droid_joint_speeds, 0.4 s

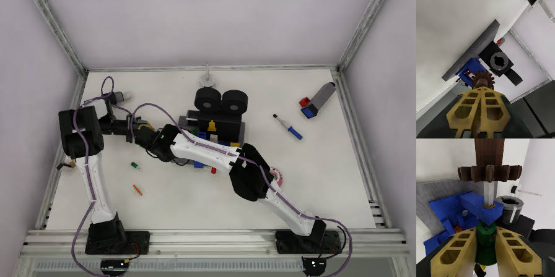R joints 62 141 129 -70 46 -19, 339 88 103, 68 -25 -69, 69 -10 71, 24. L joints 12 139 96 -89 76 0, 386 221 81, 3 -98 -19, 70 -11 71, 0. Camera -159 -4 966, 49 2 -87, 0 -100 -2

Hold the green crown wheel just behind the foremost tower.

[0.01, 0.00, 0.01, -0.01, 0.00, 0.01, 1.00, 0.00, 0.00, 0.00, 0.00, 0.00, 0.00, 1.00]
